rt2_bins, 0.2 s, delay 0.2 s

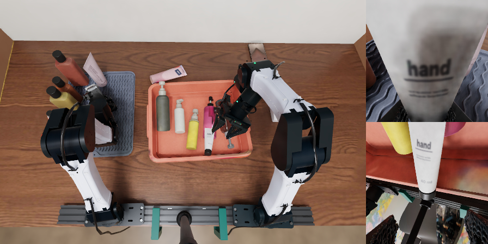R 269 -113 142, -49 46 -74, -23 -89 -40, 60. L 457 383 36, 82 46 -33, 50 -87 2, 29. Camera 53 30 802, 36 -1 -93, 1 -100 2

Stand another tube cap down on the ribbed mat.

0 128 128 128 128 128 128 93 128 127 128 128 128 128 255
